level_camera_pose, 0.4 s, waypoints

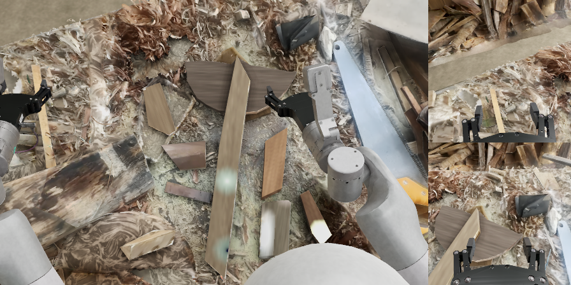R 152 1001 381, -27 51 82, 95 1 31, 71. L -364 938 358, -3 57 82, 100 4 1, 71. Camera 1162, 0 97 26, 100 0 0
R538750345473551582595501531071 L409734340497557582600504501071

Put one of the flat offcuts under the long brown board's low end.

R534770309494575565600502507071
